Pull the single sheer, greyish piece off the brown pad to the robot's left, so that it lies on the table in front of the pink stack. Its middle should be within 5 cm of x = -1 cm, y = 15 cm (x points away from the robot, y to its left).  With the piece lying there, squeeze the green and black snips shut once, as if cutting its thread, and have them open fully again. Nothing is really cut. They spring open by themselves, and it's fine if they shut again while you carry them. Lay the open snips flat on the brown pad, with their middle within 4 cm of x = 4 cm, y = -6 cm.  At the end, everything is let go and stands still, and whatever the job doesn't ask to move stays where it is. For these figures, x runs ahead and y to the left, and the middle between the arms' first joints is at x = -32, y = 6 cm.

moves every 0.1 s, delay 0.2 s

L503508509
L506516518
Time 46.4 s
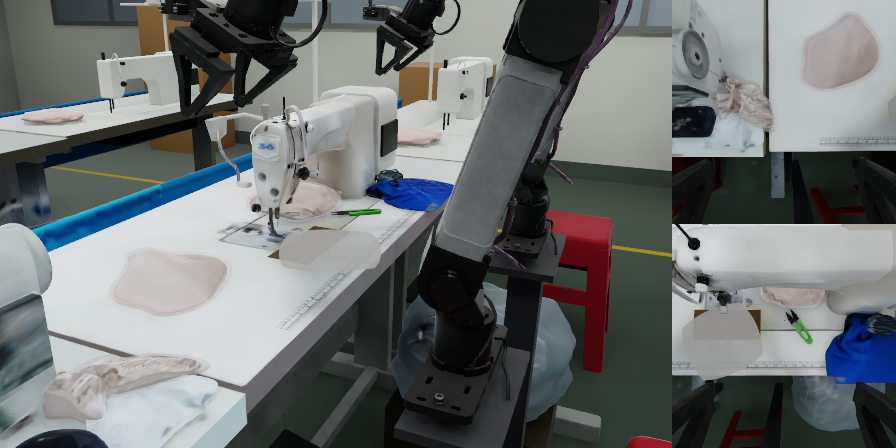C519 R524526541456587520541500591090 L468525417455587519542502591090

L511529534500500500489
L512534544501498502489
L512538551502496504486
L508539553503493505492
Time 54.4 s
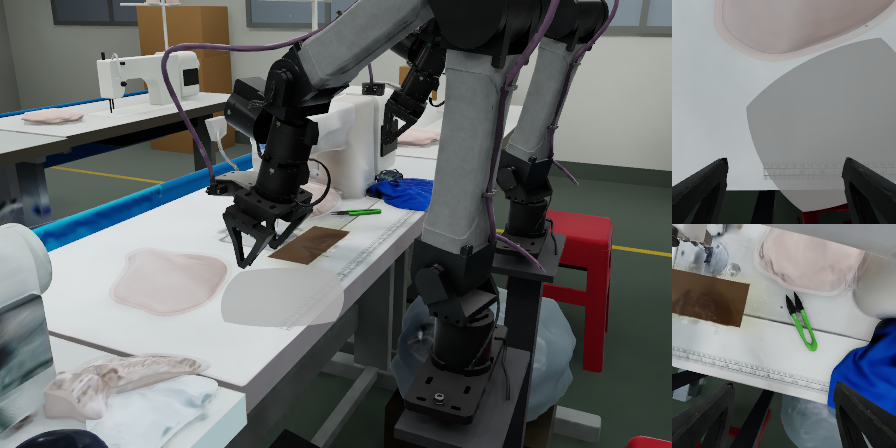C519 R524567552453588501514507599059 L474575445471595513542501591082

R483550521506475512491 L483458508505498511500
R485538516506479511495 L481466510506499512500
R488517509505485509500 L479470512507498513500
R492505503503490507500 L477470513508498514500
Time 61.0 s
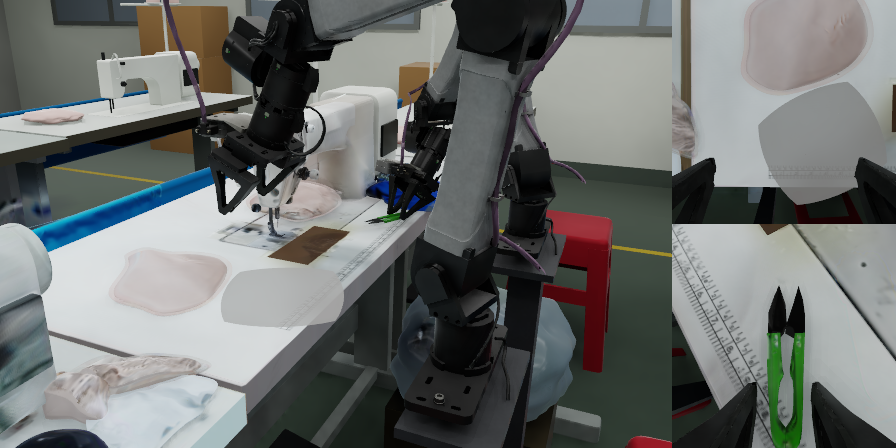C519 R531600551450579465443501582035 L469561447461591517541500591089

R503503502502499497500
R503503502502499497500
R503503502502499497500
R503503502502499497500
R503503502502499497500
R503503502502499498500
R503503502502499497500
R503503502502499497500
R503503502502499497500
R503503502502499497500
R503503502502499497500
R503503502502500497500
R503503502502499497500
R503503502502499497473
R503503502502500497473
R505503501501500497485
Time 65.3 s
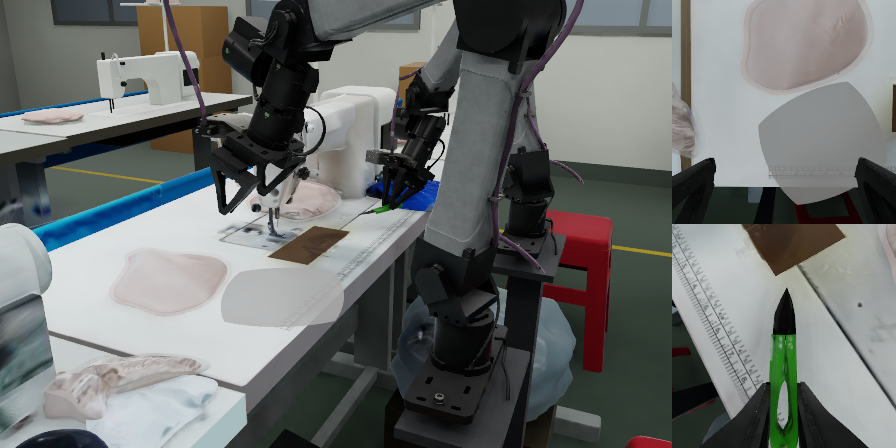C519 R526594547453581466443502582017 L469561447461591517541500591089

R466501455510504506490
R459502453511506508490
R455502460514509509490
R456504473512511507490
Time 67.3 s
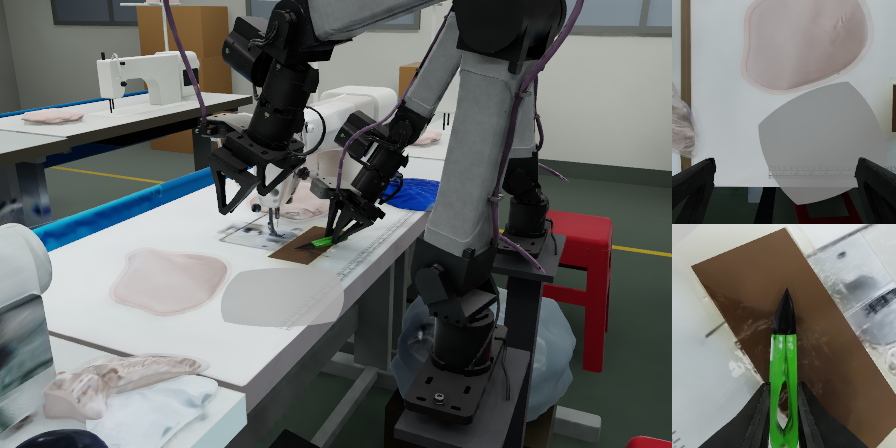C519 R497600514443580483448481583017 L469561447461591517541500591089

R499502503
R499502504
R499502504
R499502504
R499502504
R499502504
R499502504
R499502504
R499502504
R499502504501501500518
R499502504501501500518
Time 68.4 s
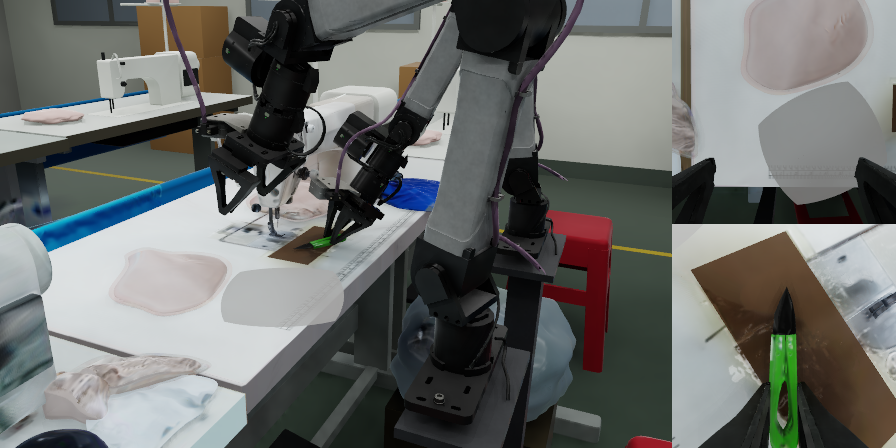C519 R497600514443580483447480583017 L469561447461591517541500591089

R500501503501501500514
R505504499
R507504498499500497500
R506504498499500497500
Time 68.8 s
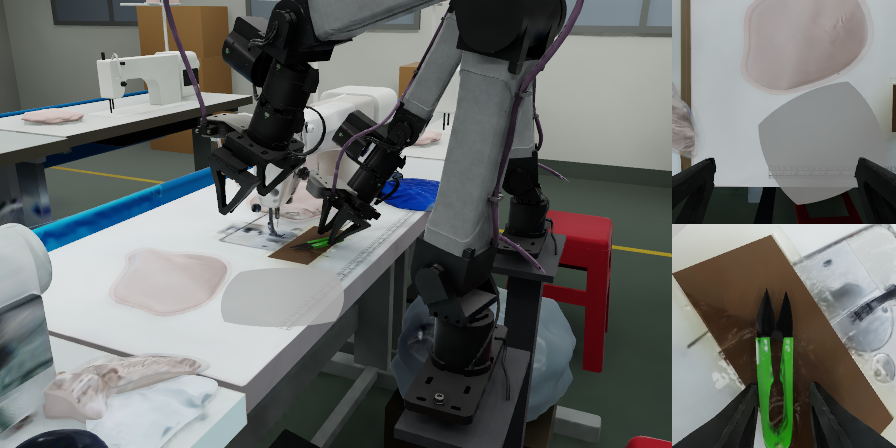C519 R495599516440579486449477583033 L469561447461591517541500591089

R511495499499500497505
R516486500499500497505
R531476503499500498511
R543468505499499499508
R548460507496503500520
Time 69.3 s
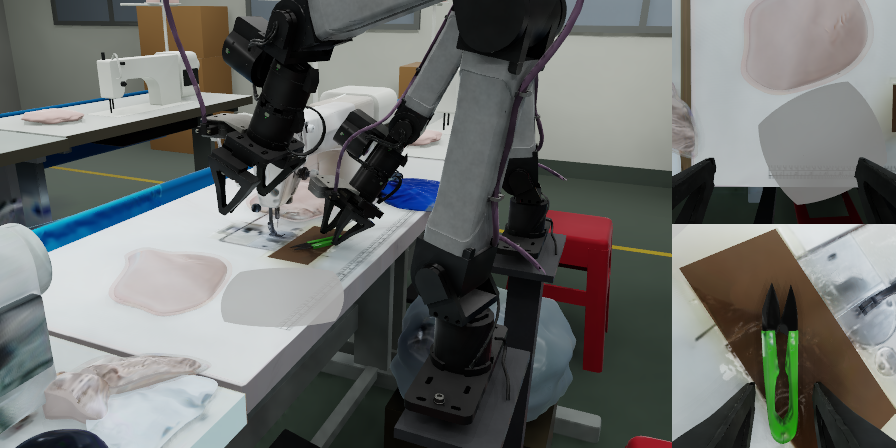C519 R499598516443581486449479584041 L469561447461591517541500591089

R549457502492505498516
R541456495485511495529
R535457490480516492521
R523462489479516492521
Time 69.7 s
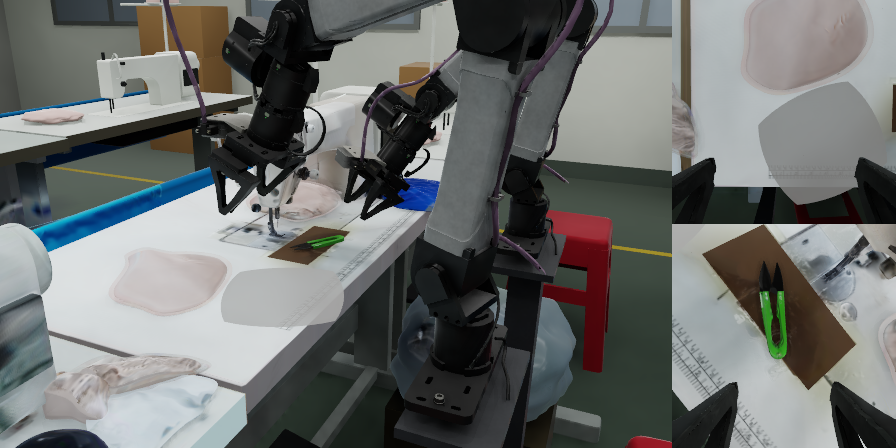C519 R512584521441581491458480589069 L469561447461591517541500591089

R516466490481515494510
R512479490486510496506
R508487491491506499500
R503489493494502501500
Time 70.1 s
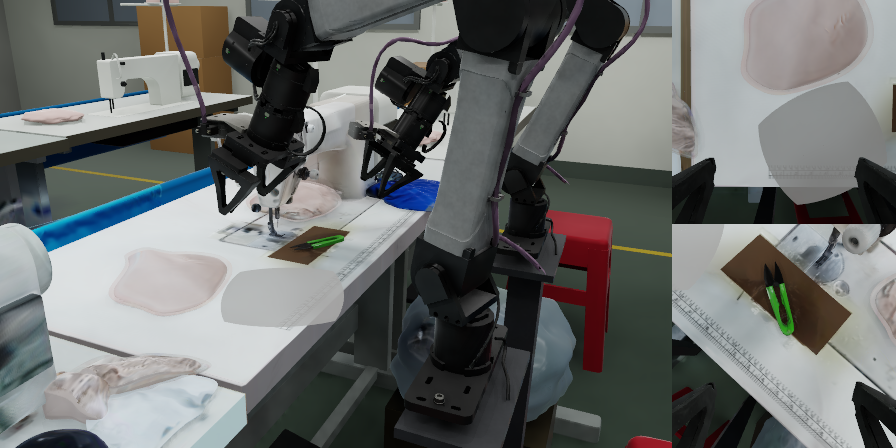C519 R518575520447584487472497596089 L469561447461591517541500591089

R498488495497501504500
R496488497498500505500
R495487498499499506500
R495488498499499505500
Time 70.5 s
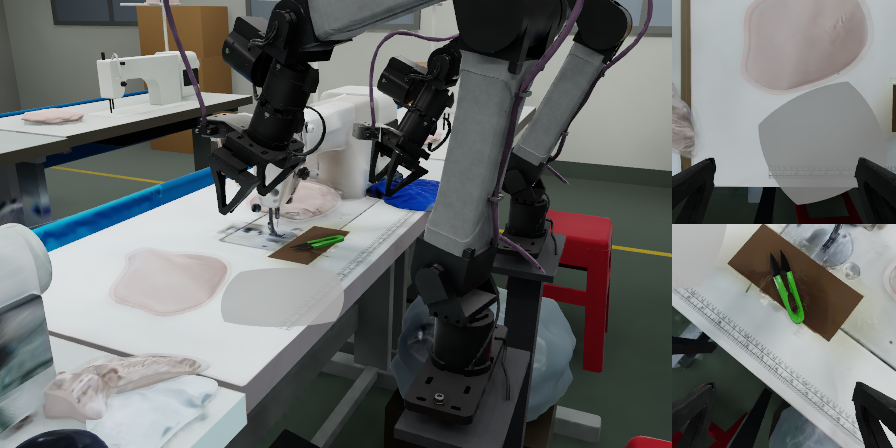C519 R520575519449585486475501597089 L469561447461591517541500591089

R496491499499499504500
R497495500
R499498500
hold
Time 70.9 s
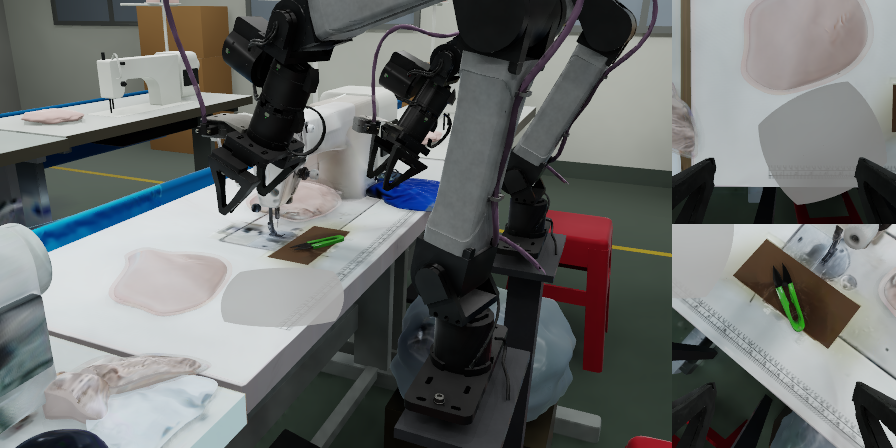C519 R519573518446582484475502597089 L469561447461591517541500591089

hold
hold
hold
hold
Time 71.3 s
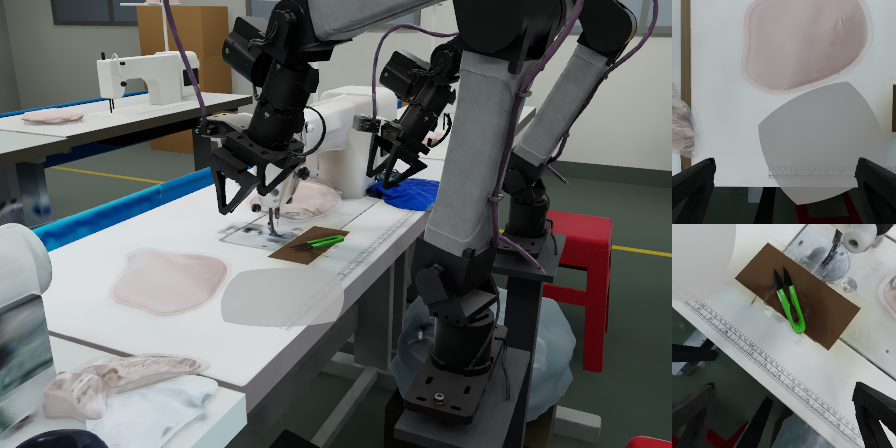C519 R519573518445582484475502597089 L469561447461591517541500591089

hold
hold
hold
hold
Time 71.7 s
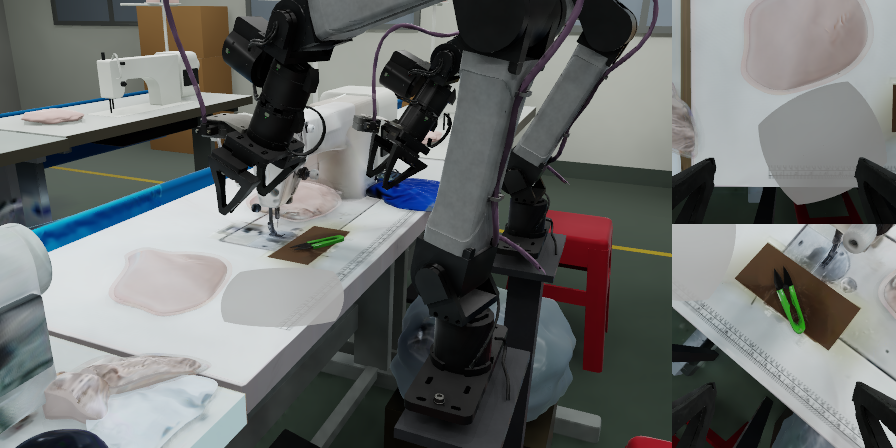C519 R519573518445582484475502597089 L469561447461591517541500591089

hold
hold
hold
hold
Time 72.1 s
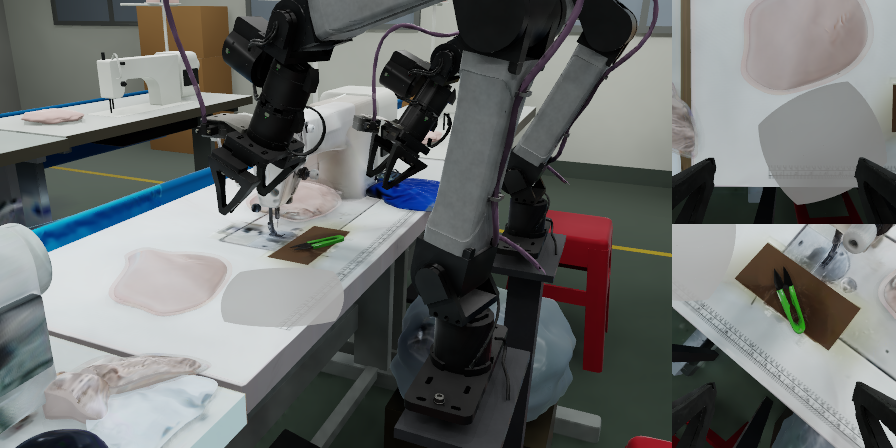C519 R519573518445582484475502597089 L469561447461591517541500591089

done
